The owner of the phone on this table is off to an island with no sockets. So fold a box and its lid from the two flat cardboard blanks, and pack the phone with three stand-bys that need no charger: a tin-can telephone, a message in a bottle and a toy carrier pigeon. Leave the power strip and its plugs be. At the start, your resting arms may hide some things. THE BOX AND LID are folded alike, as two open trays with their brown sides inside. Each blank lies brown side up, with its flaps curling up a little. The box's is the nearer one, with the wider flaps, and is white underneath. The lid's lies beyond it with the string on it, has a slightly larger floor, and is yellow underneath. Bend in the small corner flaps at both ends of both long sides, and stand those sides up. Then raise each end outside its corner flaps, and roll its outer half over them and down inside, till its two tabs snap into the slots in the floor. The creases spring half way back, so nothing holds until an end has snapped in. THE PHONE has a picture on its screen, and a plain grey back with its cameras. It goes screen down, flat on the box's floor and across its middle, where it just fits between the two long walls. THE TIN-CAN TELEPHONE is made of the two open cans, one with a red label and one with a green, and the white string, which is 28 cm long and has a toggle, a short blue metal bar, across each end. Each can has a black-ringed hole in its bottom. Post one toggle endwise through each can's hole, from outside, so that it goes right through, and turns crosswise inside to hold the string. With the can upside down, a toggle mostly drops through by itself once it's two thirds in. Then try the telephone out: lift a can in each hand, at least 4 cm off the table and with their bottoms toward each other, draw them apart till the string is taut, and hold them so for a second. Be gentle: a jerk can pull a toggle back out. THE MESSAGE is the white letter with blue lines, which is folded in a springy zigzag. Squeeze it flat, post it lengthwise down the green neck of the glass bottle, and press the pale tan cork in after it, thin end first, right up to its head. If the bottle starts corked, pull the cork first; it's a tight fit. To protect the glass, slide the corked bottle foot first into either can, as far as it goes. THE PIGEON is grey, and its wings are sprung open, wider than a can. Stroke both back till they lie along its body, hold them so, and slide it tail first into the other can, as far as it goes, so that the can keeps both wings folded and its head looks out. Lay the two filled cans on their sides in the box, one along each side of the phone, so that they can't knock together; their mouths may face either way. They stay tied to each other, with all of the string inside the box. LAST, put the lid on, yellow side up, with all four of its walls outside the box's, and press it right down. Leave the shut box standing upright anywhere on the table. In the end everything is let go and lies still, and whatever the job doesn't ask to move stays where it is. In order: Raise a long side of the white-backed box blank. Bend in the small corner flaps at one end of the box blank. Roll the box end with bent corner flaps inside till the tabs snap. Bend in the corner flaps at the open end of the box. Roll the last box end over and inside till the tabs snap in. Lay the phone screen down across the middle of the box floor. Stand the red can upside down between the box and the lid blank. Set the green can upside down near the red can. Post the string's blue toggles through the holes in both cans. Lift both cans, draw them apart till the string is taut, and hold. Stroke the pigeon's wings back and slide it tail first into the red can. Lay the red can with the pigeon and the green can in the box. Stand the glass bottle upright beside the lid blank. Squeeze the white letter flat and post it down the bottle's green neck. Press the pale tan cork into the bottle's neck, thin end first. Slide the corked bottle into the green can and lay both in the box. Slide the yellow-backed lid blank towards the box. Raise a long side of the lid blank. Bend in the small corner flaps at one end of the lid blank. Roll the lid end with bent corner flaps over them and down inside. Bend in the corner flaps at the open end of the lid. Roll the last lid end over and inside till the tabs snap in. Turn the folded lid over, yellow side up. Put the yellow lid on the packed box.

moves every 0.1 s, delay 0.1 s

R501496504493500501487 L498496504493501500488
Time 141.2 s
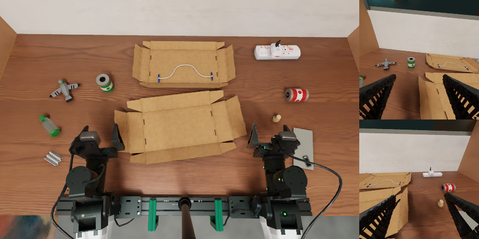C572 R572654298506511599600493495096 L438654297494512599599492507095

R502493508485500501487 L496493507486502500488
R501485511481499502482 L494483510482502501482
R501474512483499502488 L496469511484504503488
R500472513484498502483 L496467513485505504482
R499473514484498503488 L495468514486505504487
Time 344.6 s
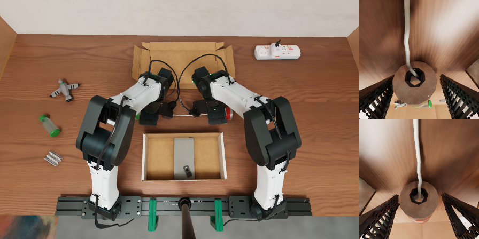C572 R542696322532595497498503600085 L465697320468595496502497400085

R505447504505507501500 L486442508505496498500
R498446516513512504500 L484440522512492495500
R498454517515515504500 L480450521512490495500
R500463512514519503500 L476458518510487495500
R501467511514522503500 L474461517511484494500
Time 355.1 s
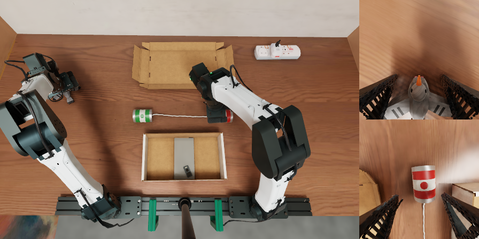C572 R540686322531595507501507400085 L375698355476587543587500549089

R503517493495500498500 L511503483495501498496
R503518493495501498500 L511503483495501498500
R503519492494501498500 L510503483495501499500
R503519493494500498500 L511503483495501499500
R503519493494500498500 L511503483495501499490
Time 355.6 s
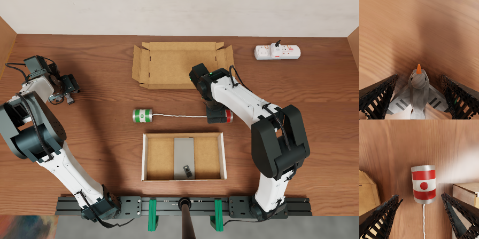C572 R540687322531595506500507400085 L377698352477588542587500549086

R503519493494500498500 L511503483495501498490
R503519493494500498500 L511503483495501498487
R503519493494500498500 L510503483495501499492
R503518493494500498500 L510503483495501498482
R503518493494500498500 L510503484494501498485
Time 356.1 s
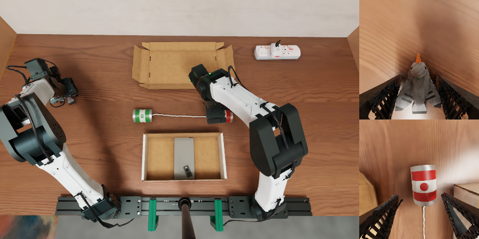C572 R540688322531595506500506400085 L379698348478589540587500549062

R503518493494500498500 L509503485493501497480
R503518493495500498500 L509503487492501497486
R502518493495500498500 L507502490493501497493
R503518492494500498500 L505502493496501498500
R503519492494500498500 L506502492493501497500
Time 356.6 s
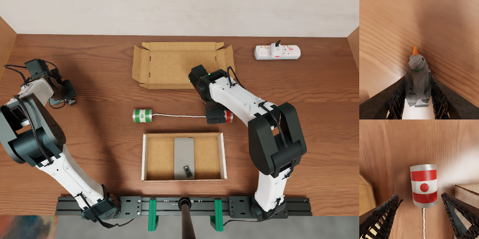C572 R539689322532595505500505400085 L381698345480592535587500549042

R503519493494500498500 L508502489490501495500
R503519493494500498500 L508502488488501494500
R503519493494500498500 L505502492489502495500
R503518493494500498500 L505502494489502495500
R503518493494500498500 L504502494489502495500
